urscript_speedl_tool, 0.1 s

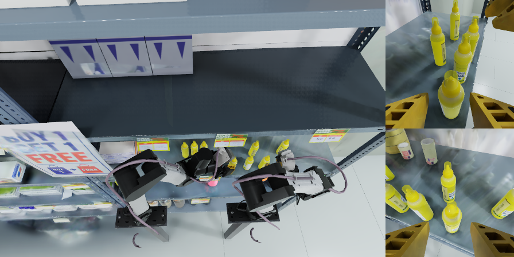R 321 861 359, -33 50 80, 93 2 38, 45. L 150 891 383, 86 38 34, 38 -1 -93, 45. Camera 984, -1 85 52, 100 1 0

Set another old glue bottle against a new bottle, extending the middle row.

speedl(in_tool([0.000, 0.000, 0.000, 0.00, 0.00, 0.00]), a=5) # right
rq_move(134) # right
speedl(in_tool([-0.004, -0.004, 0.022, 0.01, -0.04, 0.00]), a=5) # left
rq_move(132) # left
